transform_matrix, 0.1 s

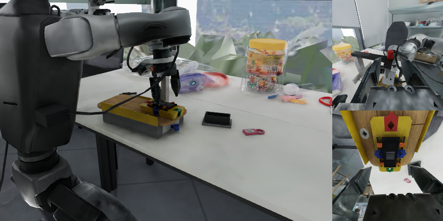R 263 -151 104, 1 -18 -98, 100 9 -1, 85. L 240 -30 302, 38 -93 1, -93 -38 2, 41. Camera -289 -607 359, 71 59 -38, 64 -77 0
right matrix: -0.092 0.996 0.010 0.263 0.980 0.093 -0.177 -0.151 -0.177 -0.007 -0.984 0.104; gripper: 0.085
left matrix: 0.013 -0.925 0.379 0.240 0.014 -0.379 -0.925 -0.030 1.000 0.017 0.008 0.302; gripper: 0.041

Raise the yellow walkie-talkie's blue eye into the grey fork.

right matrix: -0.086 0.996 0.013 0.262 0.978 0.087 -0.189 -0.154 -0.189 -0.004 -0.982 0.103; gripper: 0.086
left matrix: 0.012 -0.925 0.379 0.240 0.015 -0.379 -0.925 -0.030 1.000 0.016 0.009 0.302; gripper: 0.042
